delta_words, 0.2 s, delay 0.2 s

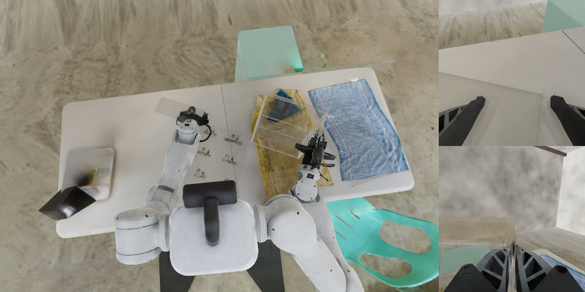R 384 984 401, 35 -3 94, 94 -2 -35, 3. L -129 1266 613, 6 65 76, 100 2 -9, 82. Camera 1291, -1 95 32, 100 1 0

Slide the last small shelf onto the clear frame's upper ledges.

R tipaway 0 close 3 L right 1 down 10 away 1 tipaway 0 open 1
